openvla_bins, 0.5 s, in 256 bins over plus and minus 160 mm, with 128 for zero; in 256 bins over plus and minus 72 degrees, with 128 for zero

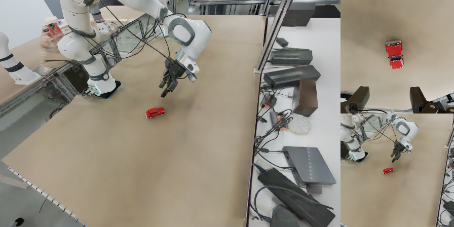R -48 -118 769, -56 66 50, 17 68 -71, 65. Camera 647, -11 -65 -75

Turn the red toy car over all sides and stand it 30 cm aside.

120 156 150 131 121 126 255
